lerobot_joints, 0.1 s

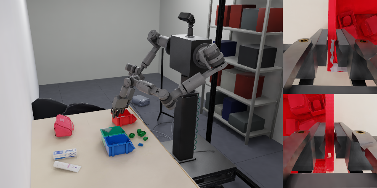R joints 132 -90 -115 -91 10 102 39, 450 -117 72, 42 9 -90, 17 -99 -2, 10. L joints 31 93 -34 -61 -50 65 14, 523 -32 80, 16 -44 -88, -98 -16 -10, 10. Camera 932 1681 896, -32 -88 -34, -94 34 0
{"right_j1.pos": 132.2, "right_j2.pos": -89.9, "right_j3.pos": -115.2, "right_j4.pos": -91.2, "right_j5.pos": 10.3, "right_j6.pos": 102.1, "right_j7.pos": 38.5, "right_grip.pos": 14, "left_j1.pos": 30.5, "left_j2.pos": 92.7, "left_j3.pos": -33.7, "left_j4.pos": -61.2, "left_j5.pos": -49.8, "left_j6.pos": 65.1, "left_j7.pos": 13.8, "left_grip.pos": 14}

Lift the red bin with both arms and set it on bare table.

{"right_j1.pos": 132.2, "right_j2.pos": -89.8, "right_j3.pos": -115.1, "right_j4.pos": -91.2, "right_j5.pos": 10.6, "right_j6.pos": 101.9, "right_j7.pos": 38.1, "right_grip.pos": 49, "left_j1.pos": 30.7, "left_j2.pos": 92.8, "left_j3.pos": -33.6, "left_j4.pos": -61.4, "left_j5.pos": -49.4, "left_j6.pos": 65.1, "left_j7.pos": 14.3, "left_grip.pos": 49}
